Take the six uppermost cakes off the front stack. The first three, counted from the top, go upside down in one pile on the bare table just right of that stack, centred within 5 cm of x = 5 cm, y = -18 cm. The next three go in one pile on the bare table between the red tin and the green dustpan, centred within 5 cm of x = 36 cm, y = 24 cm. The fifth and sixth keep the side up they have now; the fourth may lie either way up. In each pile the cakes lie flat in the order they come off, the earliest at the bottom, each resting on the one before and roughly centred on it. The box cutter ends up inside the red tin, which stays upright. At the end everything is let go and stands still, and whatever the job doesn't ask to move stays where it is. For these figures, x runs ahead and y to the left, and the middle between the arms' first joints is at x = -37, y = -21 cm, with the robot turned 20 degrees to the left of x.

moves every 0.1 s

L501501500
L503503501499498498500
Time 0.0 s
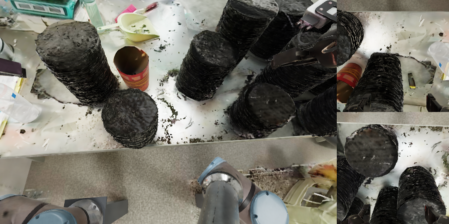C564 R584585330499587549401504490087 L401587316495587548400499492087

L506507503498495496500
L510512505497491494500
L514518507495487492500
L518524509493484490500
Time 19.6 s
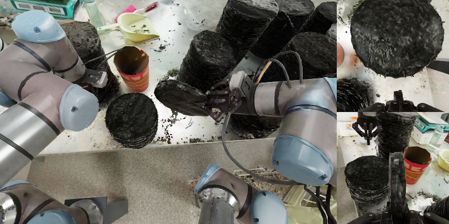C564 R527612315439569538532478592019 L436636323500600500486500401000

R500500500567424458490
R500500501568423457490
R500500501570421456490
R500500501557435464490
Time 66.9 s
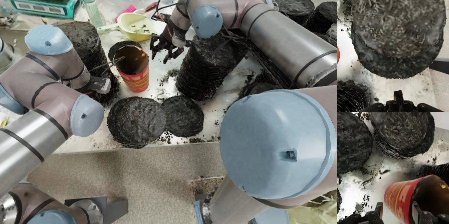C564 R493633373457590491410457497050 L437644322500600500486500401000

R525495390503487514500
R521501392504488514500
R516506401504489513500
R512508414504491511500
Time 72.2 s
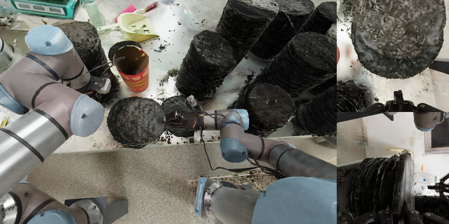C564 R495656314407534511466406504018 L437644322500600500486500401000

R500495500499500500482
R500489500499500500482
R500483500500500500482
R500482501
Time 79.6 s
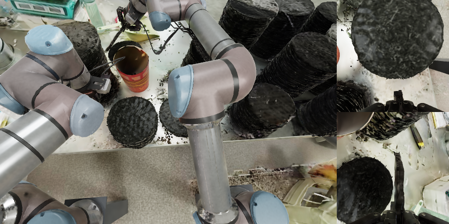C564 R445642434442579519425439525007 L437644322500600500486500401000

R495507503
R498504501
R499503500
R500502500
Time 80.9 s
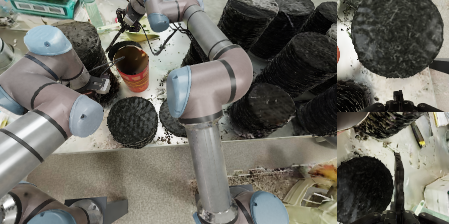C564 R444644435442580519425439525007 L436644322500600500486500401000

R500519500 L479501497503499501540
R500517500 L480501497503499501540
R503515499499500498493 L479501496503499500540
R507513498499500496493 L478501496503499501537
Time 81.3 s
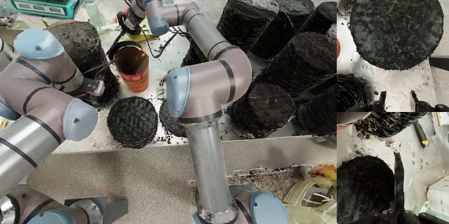C564 R444648435443580519424440525007 L431644322499600503487503401047

R510512496498500494493 L477501495503499501537
R512513495498500493493 L476501495504499501523
R511510495498500494493 L479501496503499501509
R512510495498500494493 L479501495503499501500
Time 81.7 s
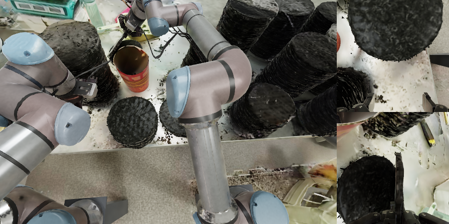C564 R447651434447583518422444526008 L426644320499600506488505401077

R513510495498500494492 L479501495503499501500
R514511495497500493492 L478501494503499501500
R515512495497500492491 L477501494504499501500
R513511495498500493490 L480501495503499501500
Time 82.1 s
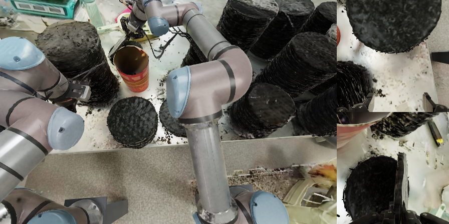C564 R450654433451586516419449527011 L421645319498600508489508401077

R512511496498500493488 L480501494503499501500
R512511496498500493488 L479502494503499501500
R513512495498500493487 L478502493503499501500
R513513495497500493490 L477502493503499501500
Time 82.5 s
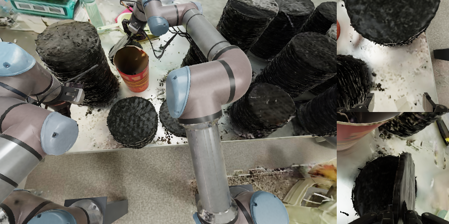C564 R452656432456589515416454528015 L416645318497599511489510401077

R511511496498500494485 L480501494503499501500
R511512496498500494484 L480502493503499501500
R511513496498500493483 L480502493503499502500
R511515496497500493490 L479502492503499502500
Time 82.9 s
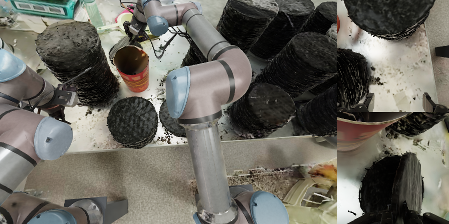C564 R455658431460591514414458529017 L412645316496599513490512401077

R512517495497500492490 L478502491503499502500
R510514496497500493481 L481502492503499501500
R509515496497500493480 L481502492503499501500
R509515496497500493480 L481502491503499502500
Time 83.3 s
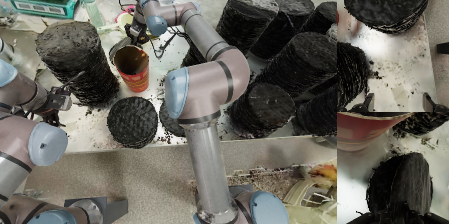C564 R457662431466593511411464530021 L406646314495599516491515402077

R509516496497500493490 L479502491503499502500
R509517496497500492490 L478502490503499502500
R508514497498500494490 L482502492503499502500
R507515497498500494490 L482502491503499502500
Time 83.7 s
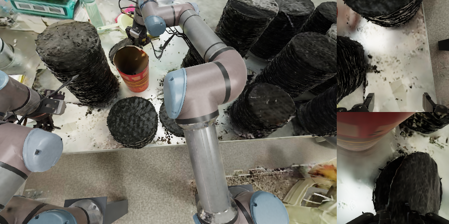C564 R459665430471595510410469530023 L402646312493598518491517402077

R507516497498500493490 L482503491503499502500
R507517497497500493490 L480503490503499502500
R507518497497500492490 L479503489503498502500
R506515497497500494490 L482502491502499502500
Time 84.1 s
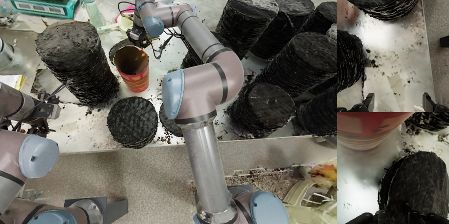C564 R461668429476597508408475531025 L398647310491598520492519402077

R504511498498500495490 L482502490502499502500
R503507498499500497490 L482503490503499502500
R501504499 L481503489503499502500
R501503499 L482503489503499502500
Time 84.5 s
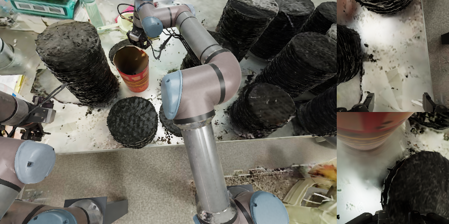C564 R462670429479598507407478531026 L394647308490597522492521403077

R500502499500500500524 L481503488503499503500
R500502499500500500524 L481503488503500503500
R500501499500500500524 L482503488502500503500
R500496499500500500524 L485503490502500503500
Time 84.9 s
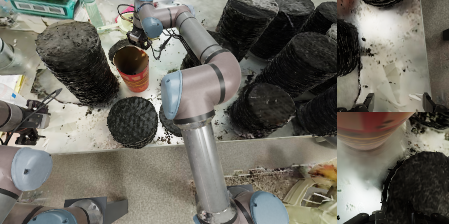C564 R462671429480598507407479531042 L389648305487596524492524403077

R500491500500500500516 L488502492
R500487500 L491502494501501502500
R500484500 L493501495
R500482501 L494501496
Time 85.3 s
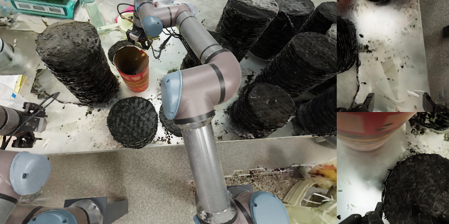C564 R462670429480598506407479531050 L386648303486596525491524403077

R500482501 L494501496
R500484501 L495501497
R500485501 L496501498500501501500
R500486501 L498501498
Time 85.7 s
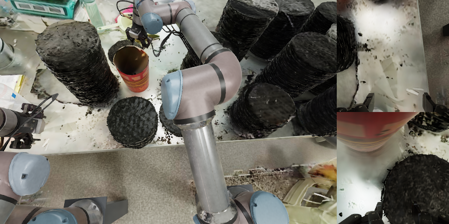C564 R462667429480598506407479531050 L385648302485596526490524403077

R500486501 L498501499
R500487500 L498501499
R500487500 L499500499500501501500
R500488500
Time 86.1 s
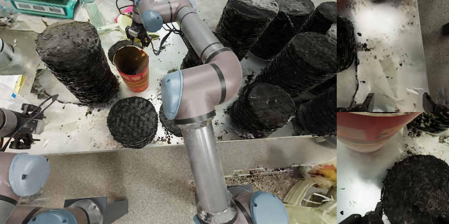C564 R462665429480598506407479531050 L385648302485595526490524404077

R500489501 L499500499
R500489501
R500490501 L499501499500501500500
R500491501
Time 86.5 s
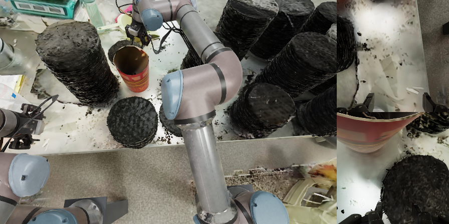C564 R462663429480598506407479531050 L385648302485595526489524404077

R500491501
R500491500
R500491500 L499501499500501500500
R500491500
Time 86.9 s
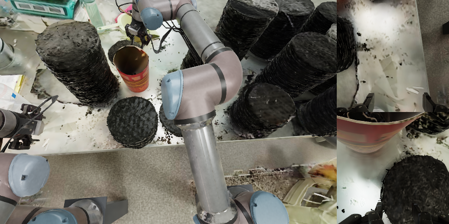C564 R462663429480598506407479531050 L385648302485595526488524404077

R500491501
R500491501
R500491501
R500491501 L500500499500501501500
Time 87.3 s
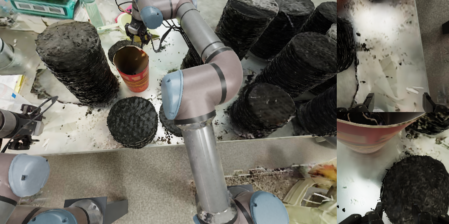C564 R462661429480598506407479531050 L384649302485595526488524404077

R500492500
R500493500
R500494500
R500495501
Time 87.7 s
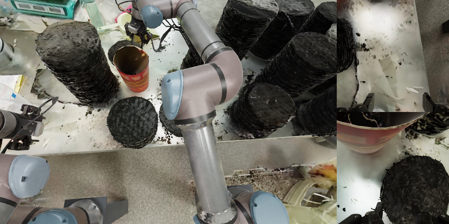C564 R462661429480598506407479531050 L384649302485595526487525404077

R500495501
R500496501
R500496500
R500497500
R500497500
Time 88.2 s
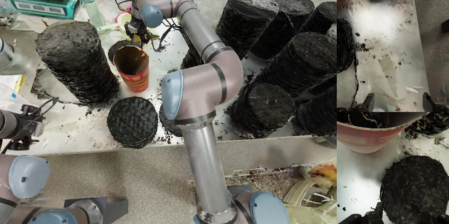C564 R462660429480598507407479531050 L385649302484595526487524404077

R500498500
hold
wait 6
R537476515500508500500
R621425539500527501500
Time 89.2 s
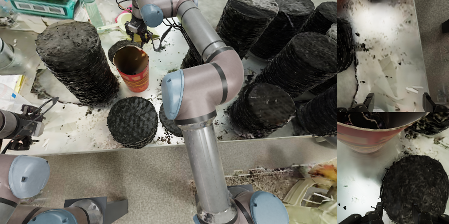C564 R464658430480598507408479533050 L385649302484595526487524404077

R619427538500526501500
R602437531500522500500
R650411529501533501500
R619430520501526500500
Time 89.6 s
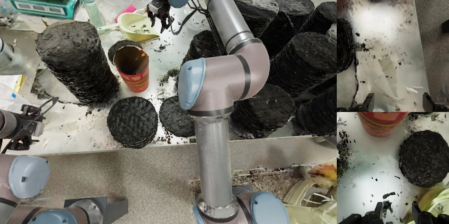C564 R494640439481598512418478552050 L385649302484595526487524404077

R596443514501521500500
R598443508501521500500
R569461504500515500500
R551472502500511500500
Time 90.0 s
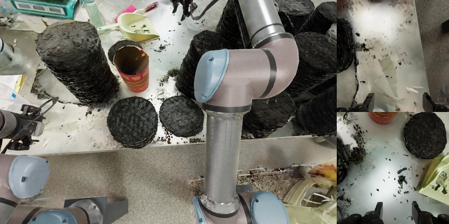C564 R515627442484597516427477565050 L385649302484595526487524404077

R531484501500507500500
R516491500500504500500
R508496500
R504498500
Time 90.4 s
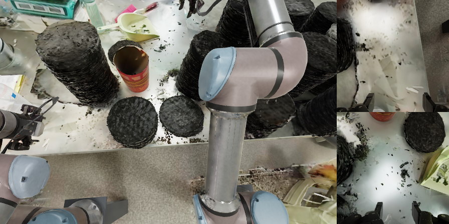C564 R522623442484597517431477569050 L385649302484595526487524404077

hold
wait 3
L500500504501498499500
L499501514503492496500
L498503528506484493500
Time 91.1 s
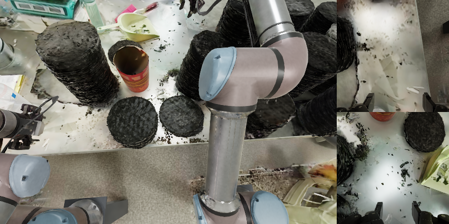C564 R523623442485597517431477569050 L384649303485595527489525404077

L495507545510475489500
L492511560513467485500
L487516571516460481500
L482522577518456478500
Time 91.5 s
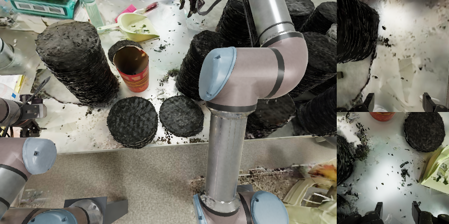C564 R523623442485597517431477569050 L383651316488594533516535408077

L478526577518454477500
L474530573518455477500
L473531564516459478500
L475529552514466481500
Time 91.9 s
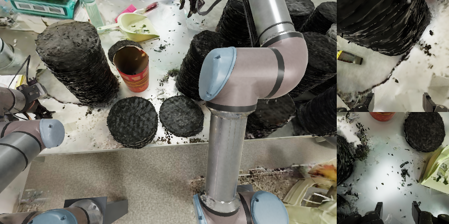C564 R523623442485597517431477569050 L377657333491590543555540427077

L480523538511474485500
L487516524507483490500
L492509514504490494500
L496505507502495497500
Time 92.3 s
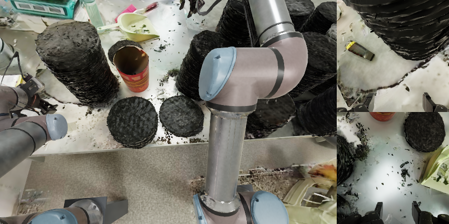C564 R523623442485597517431477569050 L373662341492587548570539440077

L498502503501498498500
L499501501
hold
hold
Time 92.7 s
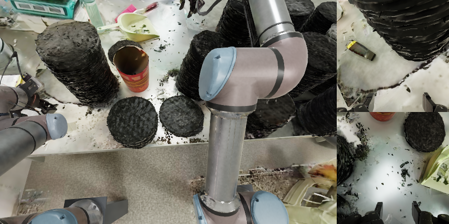C564 R523623442485597517431477569050 L373662341492587548571539441077

hold
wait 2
L499501505501498499500
L498501516504495495500
L497502532508489489500
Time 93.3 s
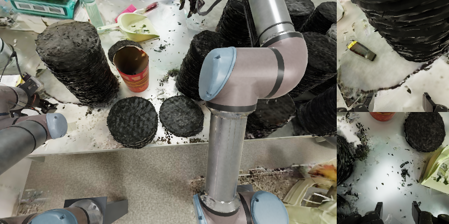C564 R523623442485597517431477569050 L373662342493587549572538442077

L494505549513483483500
L491508564517478476500
L487512573520475471500
L483516576522473467500
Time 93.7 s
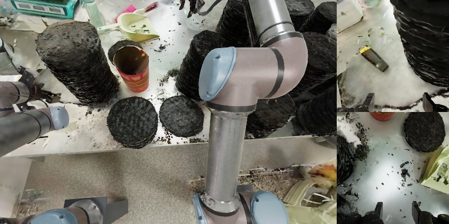C564 R523623442485597517431477569050 L371664357499580560587530461077

L480521573523474464500
L479524565522476464500
L480526554520479467500
L482524541516484471500
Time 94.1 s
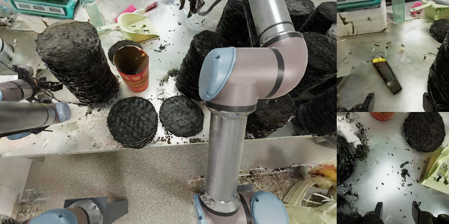C564 R523623442485597517431477569050 L366669373506567574598508484077

L486520528512488478500
L491514517508493486500
L495509509504496492500
L498505504502498496500
